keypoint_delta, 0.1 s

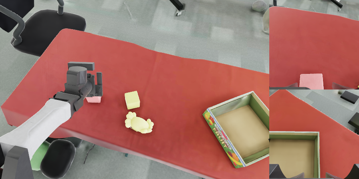R 526 649 132, 59 75 29, 38 6 -92, 46. L -189 668 401, 6 61 79, 100 -2 -6, 74. Camera 770, 0 86 51, 100 0 0

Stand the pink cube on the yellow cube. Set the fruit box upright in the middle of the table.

R502509499500506494497504493 L498508503497502500497503497
